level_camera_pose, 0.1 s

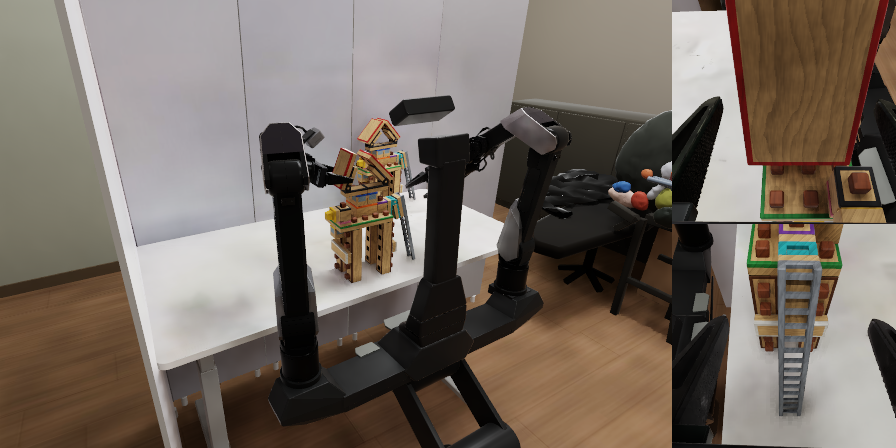R 233 393 1108, -86 31 -40, -42 0 91, 82. L 9 320 1021, 88 22 42, 43 1 -90, 95. Camera 613, 0 41 91, 100 0 0
R558598527414531460458500591082 L502580505588522542543501410095

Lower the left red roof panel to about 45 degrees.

R558598527414531460458500591084 L502580505588523542543500410053
